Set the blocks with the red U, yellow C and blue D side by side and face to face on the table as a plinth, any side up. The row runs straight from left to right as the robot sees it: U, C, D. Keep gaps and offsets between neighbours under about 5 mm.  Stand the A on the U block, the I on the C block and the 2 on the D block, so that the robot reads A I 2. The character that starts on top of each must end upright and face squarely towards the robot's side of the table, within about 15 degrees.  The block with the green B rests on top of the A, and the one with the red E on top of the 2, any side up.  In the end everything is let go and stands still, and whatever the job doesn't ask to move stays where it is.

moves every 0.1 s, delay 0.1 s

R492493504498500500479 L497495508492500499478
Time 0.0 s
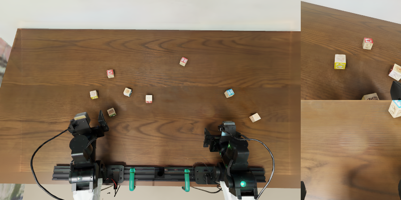C571 R566702287495562579600503504091 L436689300485532593597488520092

R484486508496500500479 L495490517484501498478
R476483514495502499490 L493488529481501497490
R475479520498507500500 L493485539485503498500
R483482518500509500500 L495490534489503499500
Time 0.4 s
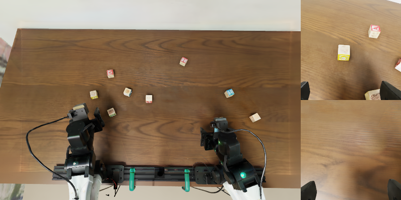C571 R557702289489568572599502512071 L434691306485553584597490524070

R483484520500511500500 L494494534489503499500
R476482523501509501500 L493494538490503499500
R472483523501507501500 L492492540491503499500
R470485523501507502500 L493496539490503498500
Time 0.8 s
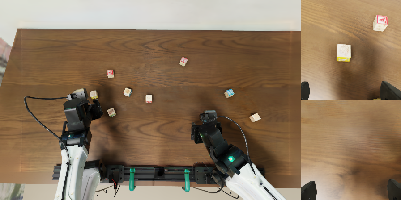C571 R548701294494573568600500509071 L432695316488569571597492524070

R466484524501506502500 L493497537489503498500
R467484523501505503500 L493497534490502498500
R465485523501504503500 L494498529490502498500
R462485524501504503500 L495499526488502498500
